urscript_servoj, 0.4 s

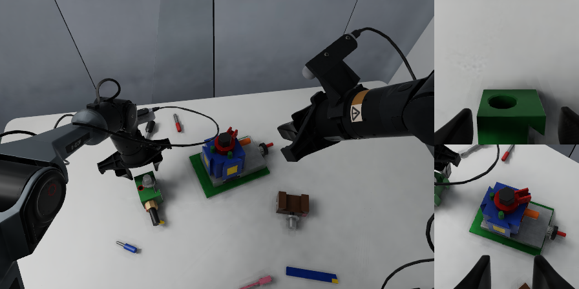R joints 38 74 -70 -4 52 3, 283 -111 326, 52 36 -77, 58 -82 1, 28. L joints -17 121 -82 0 52 -34, 388 181 61, 2 -1 -100, 27 -96 2, 59. Camera 10 48 710, 55 -8 -83, -14 -99 0
servoj([0.6574, 1.2949, -1.2166, -0.0668, 0.9022, 0.0534]) # right
rq_move(183) # right
servoj([-0.2972, 2.1161, -1.4330, -0.0050, 0.9116, -0.5850]) # left
rq_move(104) # left

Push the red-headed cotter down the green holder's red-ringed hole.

rq_move(181) # right
servoj([-0.3001, 2.1108, -1.4420, -0.0047, 0.9454, -0.5876]) # left
